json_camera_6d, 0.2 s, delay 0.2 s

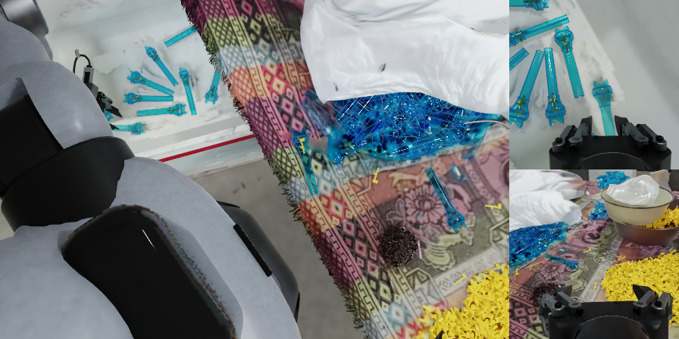R 333 288 808, 50 -54 68, 79 61 -10, 90. L -366 -127 1366, 34 23 91, -17 97 -18, 34. Camera 1010, 0 -19 -98
{"right": {"position": [0.333, 0.288, 0.808], "rotation": [0.362, -0.582, -0.728, 0.788, 0.609, -0.095], "gripper": 0.090}, "left": {"position": [-0.366, -0.127, 1.366], "rotation": [0.927, 0.093, -0.364, -0.167, 0.970, -0.179], "gripper": 0.034}}

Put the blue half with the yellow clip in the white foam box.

{"right": {"position": [0.333, 0.288, 0.808], "rotation": [0.362, -0.582, -0.728, 0.788, 0.609, -0.095], "gripper": 0.090}, "left": {"position": [-0.359, -0.138, 1.325], "rotation": [0.925, 0.110, -0.364, -0.187, 0.965, -0.183], "gripper": 0.035}}
